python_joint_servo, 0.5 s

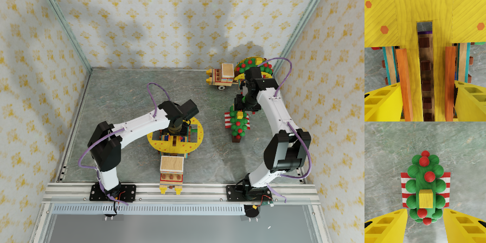R joints 3 93 85 -67 2 7, 346 -286 177, 26 -2 -96, -5 -100 1, 44. L joints -49 104 87 -65 -11 -49, 250 28 127, 25 1 -97, -5 -100 -2, 56. Camera -165 3 954, 49 -1 -87, 0 -100 1
right.servo_j([0.060, 1.616, 1.479, -1.165, 0.041, 0.120])
right.gripper.move(0.044)
left.servo_j([-0.862, 1.823, 1.526, -1.129, -0.196, -0.850])
left.gripper.move(0.056)

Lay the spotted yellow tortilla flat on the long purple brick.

left.servo_j([-0.882, 1.774, 1.433, -1.082, -0.188, -0.871])
left.gripper.move(0.015)
